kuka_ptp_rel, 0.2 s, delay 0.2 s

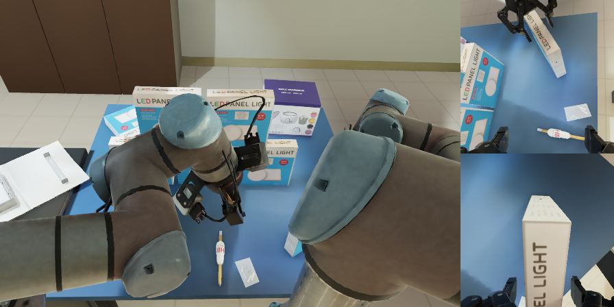R joints 62 -90 115 -95 -80 207, 404 -321 158, -21 31 -93, -83 -55 0, 65. L joints 19 -103 118 -126 -78 197, 328 -80 287, 31 -27 -91, -95 -12 -29, 88. Camera -116 -31 837, 72 -5 -69, -3 -100 4

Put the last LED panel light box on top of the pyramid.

R: PTP_REL {A1 -0.12, A2 0.06, A3 -0.08, A4 0.28, A5 0.20, A6 -0.29}
R: GRIP(50.0)
L: PTP_REL {A1 0.03, A2 -0.14, A3 -0.05, A4 0.18, A5 -0.01, A6 0.03}
L: GRIP(87.4)
